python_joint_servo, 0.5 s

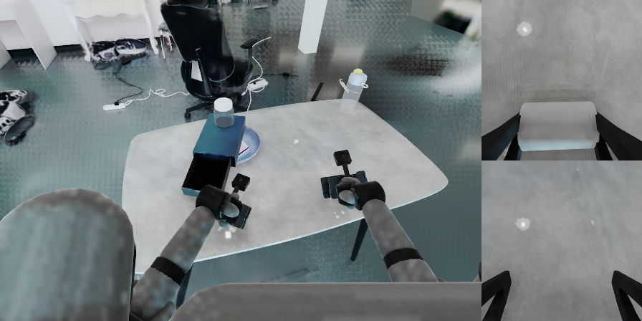R joints 6 15 -1 -97 0 40 -1, 585 -270 50, 73 -11 -68, 5 -98 20, 89. L joints 7 19 -24 -111 8 65 -1, 476 79 27, 42 -21 -88, -45 -89 -1, 56. Torso joints 702. Base. Camera 64 64 678, 71 0 -71, 0 -100 0
right.servo_j([0.105, 0.261, -0.021, -1.700, 0.001, 0.705, -0.011])
right.gripper.move(0.089)
left.servo_j([0.128, 0.338, -0.417, -1.944, 0.142, 1.131, -0.022])
left.gripper.move(0.056)
torso.move(0.702)
base.move(0.000, 0.000, 0.000)

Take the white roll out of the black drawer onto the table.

left.servo_j([0.128, 0.338, -0.417, -1.942, 0.142, 1.131, -0.022])
left.gripper.move(0.080)
